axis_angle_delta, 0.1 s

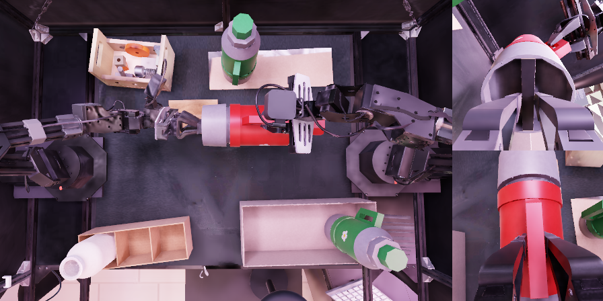R 92 -86 267, 2 64 -77, 100 -1 2, 14. L 91 49 199, -4 -100 0, -44 2 90, 13. Camera -13 -3 857, 7 0 -100, -2 -100 0

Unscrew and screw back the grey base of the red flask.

right position: -0.2 0.2 0.1; rotation: 0.86 0.46 0.24 0.6; gripper: 0.0
left position: -0.2 -0.2 0.3; rotation: -0.03 -1.00 -0.03 11.9; gripper: 0.0
